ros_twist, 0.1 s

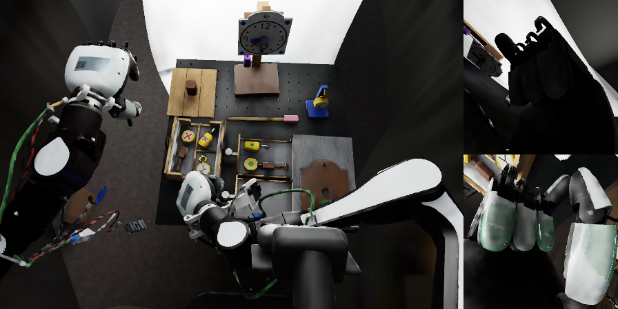R 267 117 52, -12 -11 -99, -67 -73 16, 0, tips 41 83 64, 42 62 71, 23 76 1, 39 72 -12, 53 71 -25. L 445 297 249, 36 -55 -76, 93 10 37, 41, tips 33 -106 77, 36 -42 85, 15 -76 10, 30 -76 -4, 44 -76 -15. Camera 114 81 784, 36 2 -93, 6 -100 0

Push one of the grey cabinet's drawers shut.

right_twist: {linear: {x: -0.005, y: -0.035, z: -0.055}, angular: {x: -0.02, y: -0.01, z: -0.02}}
right_gripper: {position: 0.000}
right_thumb: {thumb_x: 0.000, thumb_y: 0.000, thumb_z: 0.000}
right_index: {index_x: 0.000, index_y: 0.000, index_z: 0.000}
right_middle: {middle_x: 0.000, middle_y: 0.000, middle_z: 0.000}
right_ring: {ring_x: 0.000, ring_y: 0.000, ring_z: 0.000}
right_little: {little_x: 0.000, little_y: 0.000, little_z: 0.000}
left_twist: {linear: {x: 0.000, y: 0.000, z: 0.000}, angular: {x: 0.00, y: 0.00, z: 0.00}}
left_gripper: {position: 0.048}
left_thumb: {thumb_x: 0.000, thumb_y: 0.000, thumb_z: 0.000}
left_index: {index_x: 0.000, index_y: 0.000, index_z: 0.000}
left_middle: {middle_x: 0.000, middle_y: 0.000, middle_z: 0.000}
left_ring: {ring_x: 0.000, ring_y: 0.000, ring_z: 0.000}
left_little: {little_x: 0.000, little_y: 0.000, little_z: 0.000}
